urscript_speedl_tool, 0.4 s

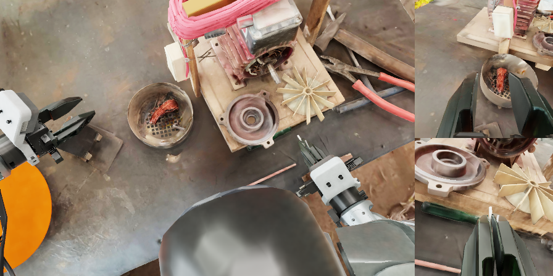R 171 594 100, -43 36 83, 81 -25 53, 1. L -195 515 144, 71 34 61, 69 -13 -72, 28. Camera 670, 0 98 19, 100 0 0

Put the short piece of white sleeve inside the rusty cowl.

speedl(in_tool([0.021, -0.008, 0.006, 0.15, 0.10, -0.23]), a=5) # right
rq_move(255) # right
speedl(in_tool([0.007, -0.014, -0.054, 0.04, 0.14, 0.07]), a=5) # left
rq_move(167) # left
